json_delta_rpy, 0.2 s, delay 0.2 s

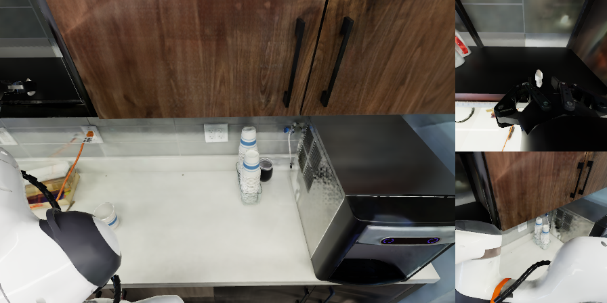R 543 363 690, 90 1 -44, 2 -100 0, 55. Camera -125 -215 1043, 72 -2 -69, -3 -100 -1

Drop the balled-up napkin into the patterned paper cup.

{"arm": {"position": {"x": 1.1, "y": 0.1, "z": -0.3}, "rotation": {"roll": 0.0, "pitch": -0.1, "yaw": 0.0}, "grip": 0.17}}
